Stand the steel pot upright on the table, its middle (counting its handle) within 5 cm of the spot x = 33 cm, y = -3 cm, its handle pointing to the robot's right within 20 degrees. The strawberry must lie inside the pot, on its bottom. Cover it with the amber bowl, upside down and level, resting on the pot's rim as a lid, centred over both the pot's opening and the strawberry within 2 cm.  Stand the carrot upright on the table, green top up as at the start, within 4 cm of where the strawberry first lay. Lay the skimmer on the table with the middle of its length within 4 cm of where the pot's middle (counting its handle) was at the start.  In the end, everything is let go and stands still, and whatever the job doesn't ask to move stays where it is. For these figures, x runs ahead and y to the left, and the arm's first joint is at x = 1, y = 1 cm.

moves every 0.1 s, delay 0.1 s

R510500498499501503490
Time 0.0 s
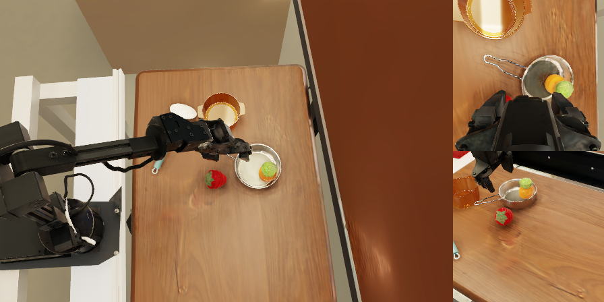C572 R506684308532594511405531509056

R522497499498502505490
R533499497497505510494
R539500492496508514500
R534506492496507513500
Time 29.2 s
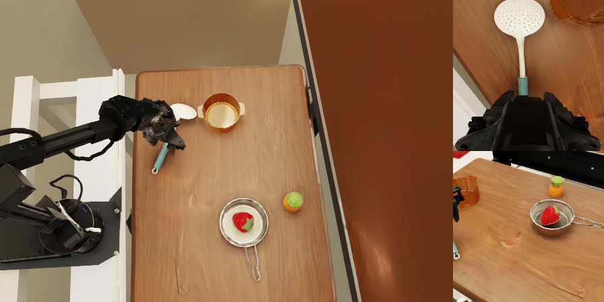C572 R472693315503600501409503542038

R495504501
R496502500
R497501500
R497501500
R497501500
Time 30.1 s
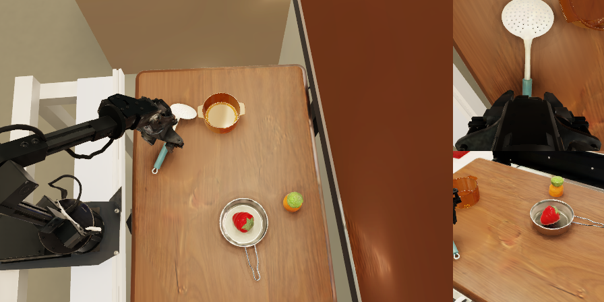C572 R471694316503600500408502539038

hold
R500512500
R500523500
R499525499
R499520499
R499515499
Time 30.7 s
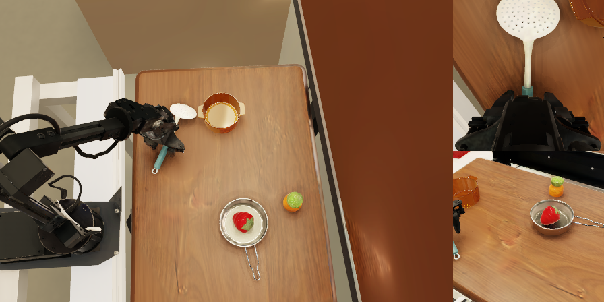C572 R471702316502600500408502539038

R500511500
R500506500
R500502500
hold
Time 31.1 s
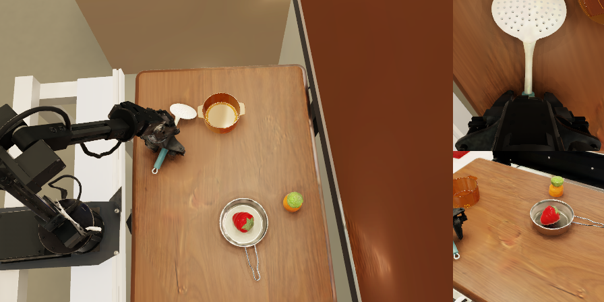C572 R470705316502600499408502539038

hold
hold
R501500501501501499462
R500500501501500499462
R500500500500500500477
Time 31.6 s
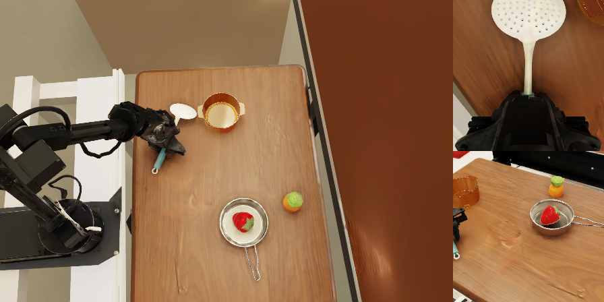C572 R471705316502600500408502539013

R500500500500500500488
R500500500500500500488
R500500500500500500488
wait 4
R495488495
R491475490
R491470489500501500490
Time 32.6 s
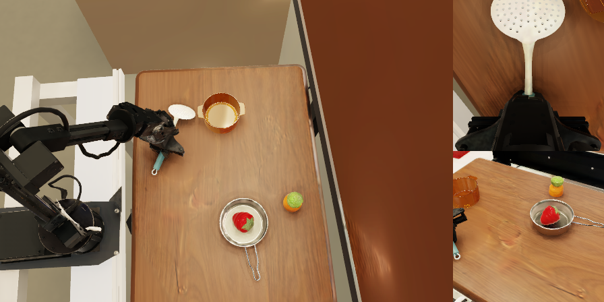C572 R468702314500600499408501538013

R495469492502503499490
R501479493501504499490
R506487496501506499490
R523490496500519499490
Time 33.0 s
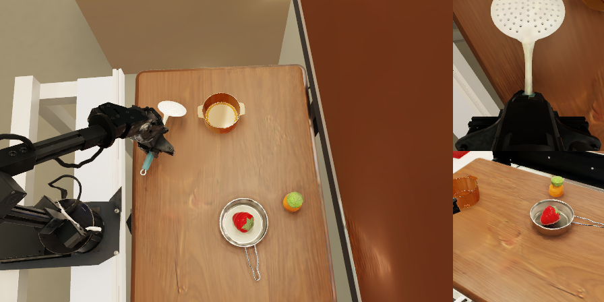C572 R466694312500600500408500539013

R541488496500532499490
R551492496500542499490
R551498495500547501490
R552501495500547501490
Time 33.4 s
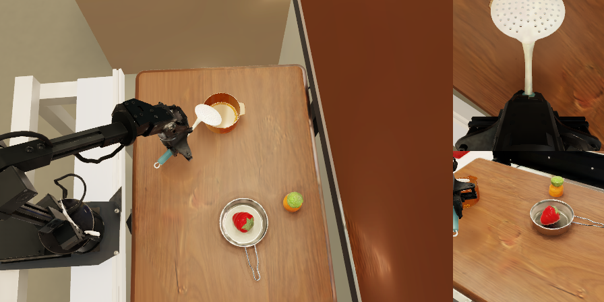C572 R482691311502600500442501582013

R552503496500547501490
R547510496499541501490
R543516495499535501490
R530522495499524502490
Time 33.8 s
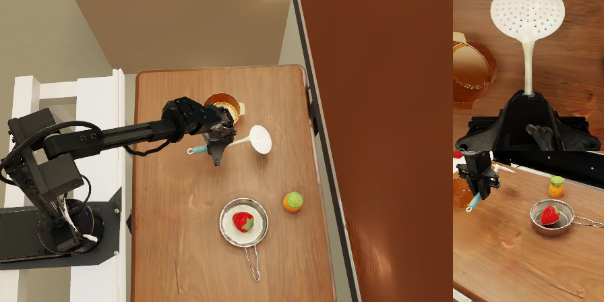C572 R499694312501600500498501600013

R521524495500515501490
R512522496500508500490
R508519497500503499490
R505514497
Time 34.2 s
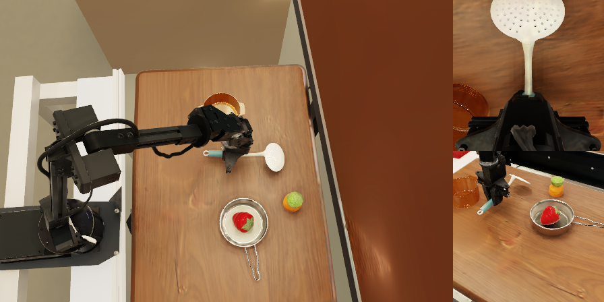C572 R503703311499600498509502600013

R504510498
R504505497
R504501497
R503501497
